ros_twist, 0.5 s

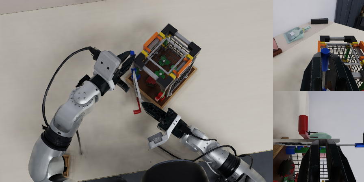R 286 21 111, 65 76 0, 0 1 100, 8. L 388 52 235, 68 -71 -19, -72 -69 1, 10. Camera 81 62 938, 29 -2 -96, -8 -100 0

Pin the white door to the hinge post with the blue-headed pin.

right_twist: {linear: {x: 0.000, y: 0.000, z: 0.000}, angular: {x: 0.00, y: 0.00, z: 0.00}}
right_gripper: {position: 0.000}
left_twist: {linear: {x: 0.001, y: 0.002, z: -0.027}, angular: {x: 0.00, y: 0.00, z: 0.00}}
left_gripper: {position: 0.000}
